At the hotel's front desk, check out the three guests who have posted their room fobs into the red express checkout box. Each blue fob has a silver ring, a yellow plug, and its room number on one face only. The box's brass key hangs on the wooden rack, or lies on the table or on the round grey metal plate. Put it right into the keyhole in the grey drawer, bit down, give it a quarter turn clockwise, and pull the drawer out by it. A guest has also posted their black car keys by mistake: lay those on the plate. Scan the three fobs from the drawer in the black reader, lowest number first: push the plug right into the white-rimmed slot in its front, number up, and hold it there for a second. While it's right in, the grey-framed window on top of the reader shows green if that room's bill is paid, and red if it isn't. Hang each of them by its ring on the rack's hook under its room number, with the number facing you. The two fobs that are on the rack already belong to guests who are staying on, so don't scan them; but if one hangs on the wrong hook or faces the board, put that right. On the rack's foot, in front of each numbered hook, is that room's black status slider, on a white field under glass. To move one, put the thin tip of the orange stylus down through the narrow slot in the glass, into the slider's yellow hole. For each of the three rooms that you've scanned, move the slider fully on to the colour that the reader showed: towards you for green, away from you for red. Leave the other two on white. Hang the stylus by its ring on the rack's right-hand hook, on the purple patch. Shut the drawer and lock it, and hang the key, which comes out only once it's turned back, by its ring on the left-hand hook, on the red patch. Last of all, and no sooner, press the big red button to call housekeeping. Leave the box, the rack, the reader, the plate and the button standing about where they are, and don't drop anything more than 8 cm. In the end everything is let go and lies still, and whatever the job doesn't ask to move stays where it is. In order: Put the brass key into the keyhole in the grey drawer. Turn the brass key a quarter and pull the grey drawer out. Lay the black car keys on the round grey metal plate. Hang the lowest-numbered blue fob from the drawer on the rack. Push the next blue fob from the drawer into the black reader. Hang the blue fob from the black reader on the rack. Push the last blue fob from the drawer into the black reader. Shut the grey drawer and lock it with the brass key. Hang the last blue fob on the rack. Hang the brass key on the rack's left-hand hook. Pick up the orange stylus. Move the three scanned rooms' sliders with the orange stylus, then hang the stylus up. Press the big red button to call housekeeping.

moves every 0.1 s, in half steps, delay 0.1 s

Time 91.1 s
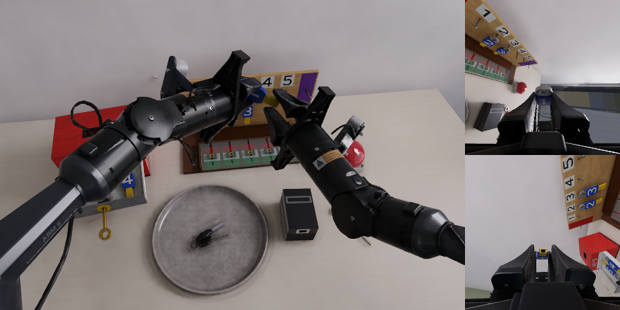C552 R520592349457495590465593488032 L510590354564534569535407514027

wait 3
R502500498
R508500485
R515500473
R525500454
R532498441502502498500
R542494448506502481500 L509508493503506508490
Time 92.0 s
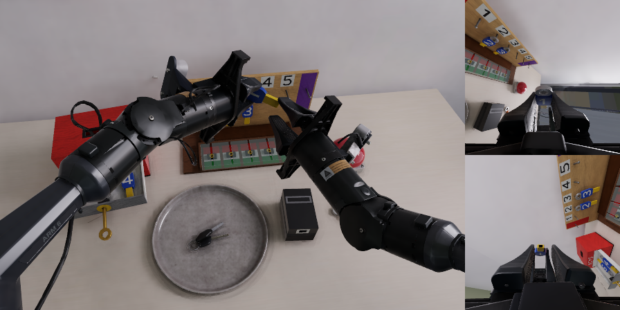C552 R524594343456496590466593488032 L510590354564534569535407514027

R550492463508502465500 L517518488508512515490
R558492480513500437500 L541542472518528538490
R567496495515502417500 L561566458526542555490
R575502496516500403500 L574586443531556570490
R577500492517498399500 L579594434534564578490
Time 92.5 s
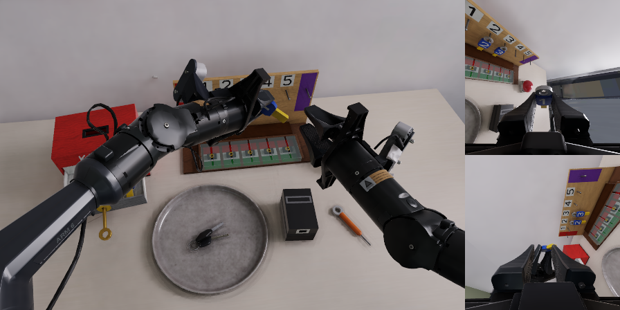C552 R536592338457506590508600498032 L519598349567542561557418494027

R584500485515498397500 L574596429538568578490
R591502479513498397500 L566594428540570577490
R597506472509498394500 L558592428542572575490
R602510464505498396500 L552590429543574573490
R609514453499498395500 L544588428541576573490
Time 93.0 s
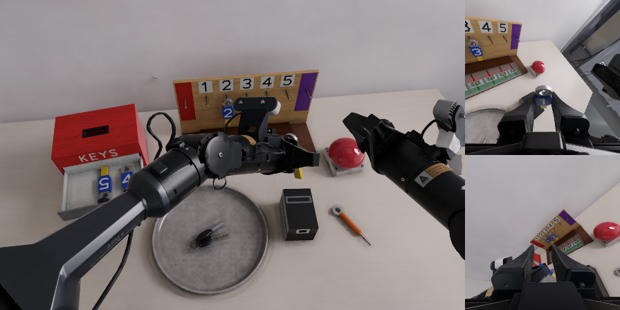C552 R556593334466526591572569507032 L534616334564563543573465442027

R614516446495498395500 L538588430541576571490
R609516441490498404500 L527586430539578568490
R603516438487498412500 L523584432539578566490
R576512450487500434500 L517580433539580566490
R552508461491500455500 L513578435539580566490
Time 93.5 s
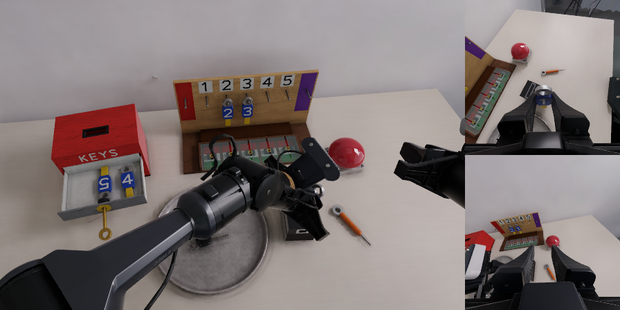C552 R577597322488546588599512507032 L543634319551580531534514407027

R528500479494500477500 L506574438537582566490
R515496490497500490500 L500572442536582564490
R504494496 L495568447536582564490
R502494498 L493564451536582564490
R500492498 L489558455535582566490
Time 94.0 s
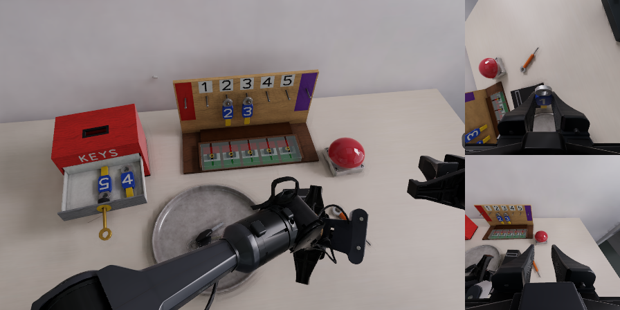C552 R580598320493549587600501508032 L545649306531590529465540415027

R500492498 L486552456533580566490
R500494498 L484546462533580568490
L483542466533580568490
L483534470533578568490
L483528474531576568490
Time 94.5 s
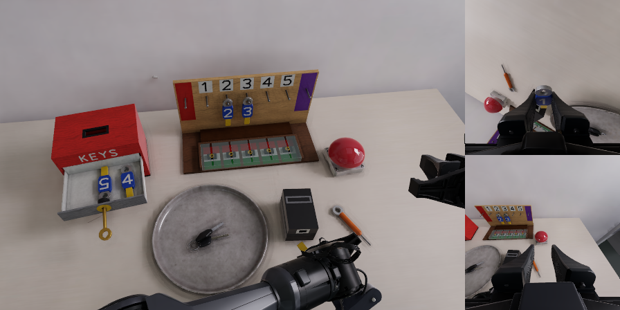C552 R581597320493549587600501508032 L544659298511591540412527462027

L483520488526562559490
L482514498523548549490
L480506518515528532490
L479502532508514519490
L481500532503504512490
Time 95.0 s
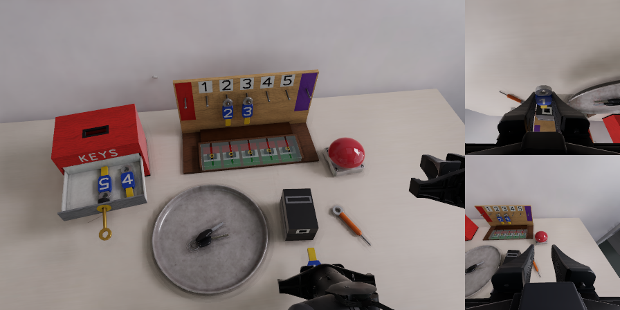C552 R581597320493549587600501508032 L543662296503587550400505497027

L479498528501500508490
L480500518501498508490
L481502510501498508490
L483502508501498506490
L483500508499496506490
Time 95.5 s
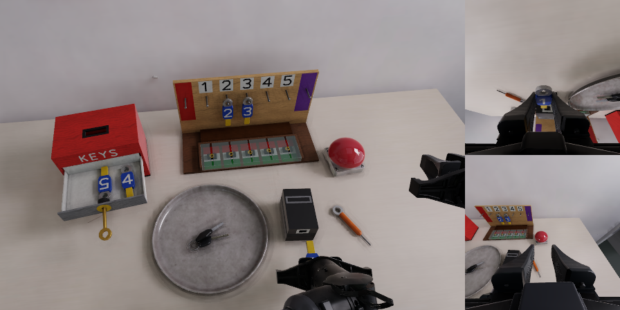C552 R581597320493549587600501508032 L543662299503586550400504498027

L483502506499496506490
L483502506499496506490
L485502505499498506490
L490502503
L494502501
hold
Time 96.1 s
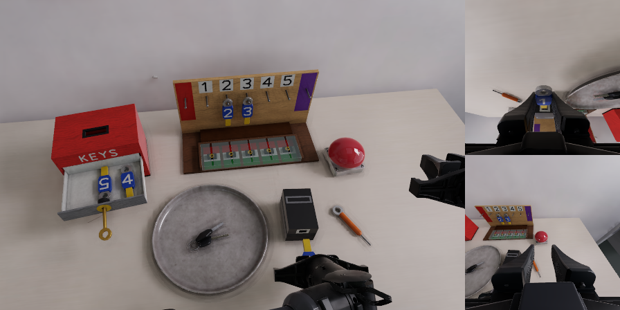C552 R581597320493549587600501508032 L541662300500586550400501497027

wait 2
L499502506502500500490
L499504510
L498506518504500500490
L499504524506500501490
L502502522
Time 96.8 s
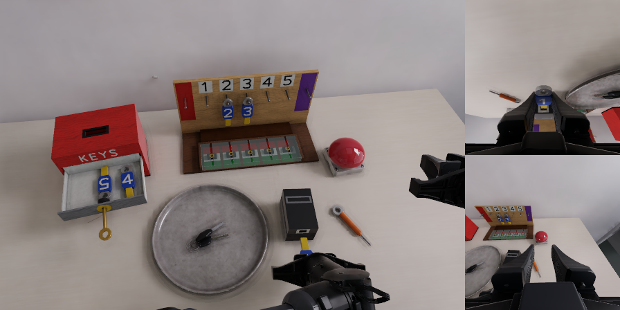C552 R581597320493549587600501508032 L540663302498586551400499497027

L504498519
L507496513
L509496507
L510496503
L510496503
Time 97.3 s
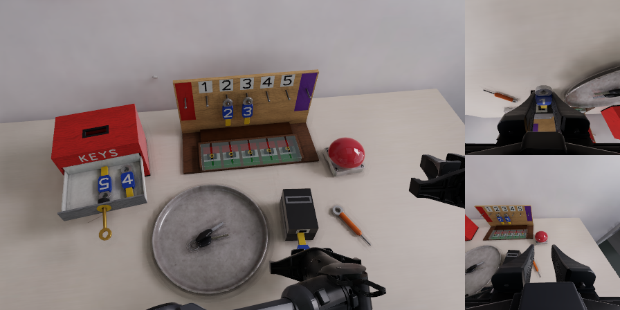C552 R581597320493549587600501508032 L539663304497585552400499496027

L510496503
L510496503
L508496501
L504498500
hold
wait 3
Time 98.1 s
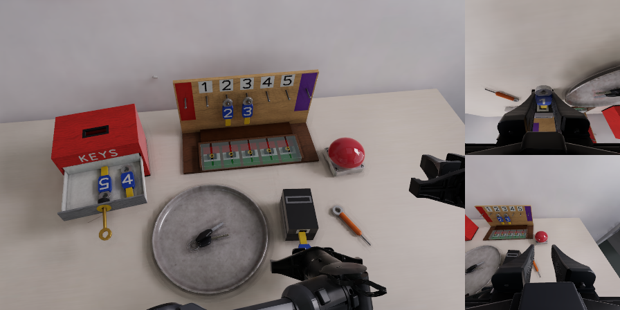C552 R581597320493549587600501508032 L540663305498585553400500497027

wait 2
L500500500
L502498500
L504498500
L504498500
L502500502
hold
L500502504
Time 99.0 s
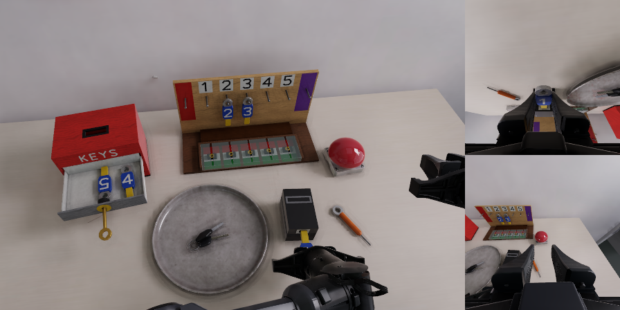C552 R581597320493549587600501508032 L541662305499585553400501497027

L497502506
L497502512
L496504516
L496502520
L496502524
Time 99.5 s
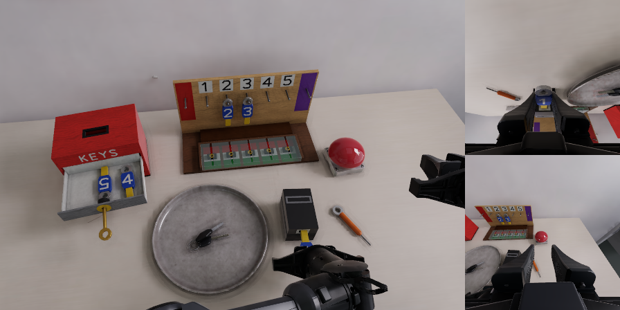C552 R581597320493549587600501508032 L540663306498585553400500497027

L498500522
L500500518
L500500516
L501500514
L499500514
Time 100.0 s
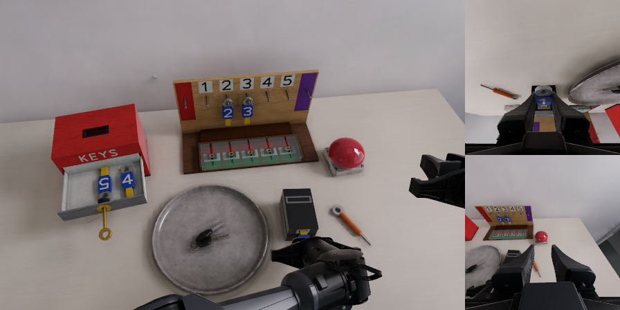C552 R581597320493549587600501508032 L540663310498585553400500497027

L498500516
L496500516
L497500514
L497500508
L497500506
